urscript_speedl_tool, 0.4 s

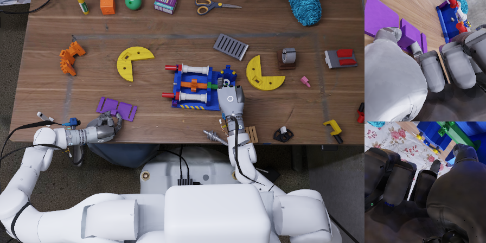R 151 1186 495, 8 76 65, -11 66 -75, 31, tips -58 -148 230, -56 -186 229, -25 -142 130, -7 -151 124, 12 -154 121. L -268 1259 416, 27 26 93, 96 0 -28, 19, tips -51 151 225, -52 179 226, -20 146 129, -1 148 123, 18 153 118. Camera 1279, 0 96 29, 100 0 0

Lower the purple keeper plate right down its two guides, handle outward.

speedl(in_tool([0.000, 0.000, 0.000, 0.00, 0.00, 0.00]), a=5) # right
rq_move(166) # right
set_thumb([0.000, 0.000, 0.000]) # right
set_index([0.000, 0.000, 0.000]) # right
set_middle([0.000, 0.000, 0.000]) # right
set_ring([0.000, 0.000, 0.000]) # right
set_little([0.000, 0.000, 0.000]) # right
speedl(in_tool([0.072, -0.001, -0.019, 0.00, 0.00, 0.00]), a=5) # left
rq_move(255) # left
set_thumb([0.000, 0.000, 0.000]) # left
set_index([0.000, 0.000, 0.000]) # left
set_middle([0.000, 0.000, 0.000]) # left
set_ring([0.000, 0.000, 0.000]) # left
set_little([0.000, 0.000, 0.000]) # left
